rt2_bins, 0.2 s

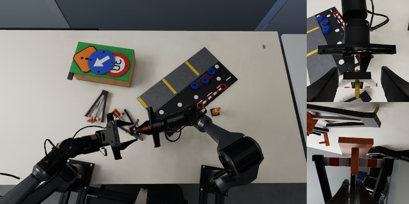R 185 41 120, -15 88 -46, -95 -25 -17, 6. L 161 60 212, 29 -80 -52, -96 -25 -16, 55. Camera 43 -14 970, 30 0 -95, 4 -100 1

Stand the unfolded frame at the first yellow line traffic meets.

0 128 128 128 128 128 128 255 128 128 128 128 128 128 116
